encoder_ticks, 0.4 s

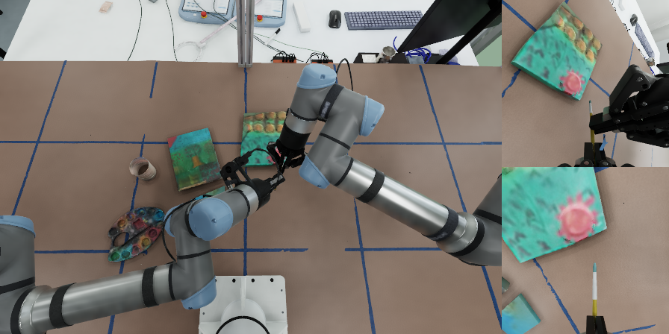R joints 42 -48 88 -101 142 73, 437 -118 140, -40 15 -91, -36 -93 0, 4. L joints -16 -132 -90 -134 -76 -107, 393 -101 158, 46 -56 -69, 28 -64 71, 5. Camera 194 -4 829, 34 -2 -94, -1 -100 2
2526,1501,3045,900,3661,2877,4,1871,547,1025,524,1180,832,5

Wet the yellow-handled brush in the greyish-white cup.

2526,1501,3045,900,3661,2877,26,1871,547,1025,525,1181,831,0
